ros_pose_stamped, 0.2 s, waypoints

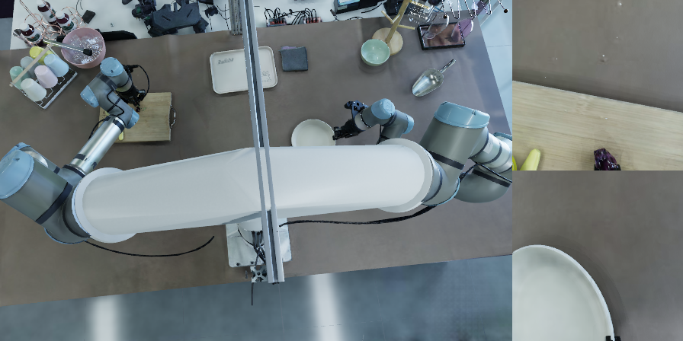R 376 -393 39, 1 44 -90, -1 -90 -44, 5. L 636 486 47, -1 0 -100, 12 -99 0, 13. Camera -192 6 1647, 27 -2 -96, -10 -99 -1
right_pose: {position: {x: 0.3757, y: -0.3926, z: 0.0386}, orientation: {x: -0.974, y: 0.008, z: -0.003, w: 0.227}}
right_gripper: {position: 0.0047}
left_pose: {position: {x: 0.6357, y: 0.4859, z: 0.0467}, orientation: {x: 0.998, y: 0.061, z: -0.004, w: 0.001}}
left_gripper: {position: 0.0133}

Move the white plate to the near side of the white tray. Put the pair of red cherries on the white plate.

right_pose: {position: {x: 0.3778, y: -0.3885, z: 0.0863}, orientation: {x: -0.974, y: 0.008, z: -0.003, w: 0.226}}
right_gripper: {position: 0.0000}
left_pose: {position: {x: 0.6348, y: 0.4831, z: 0.0945}, orientation: {x: 0.998, y: 0.062, z: -0.003, w: 0.001}}
left_gripper: {position: 0.0000}
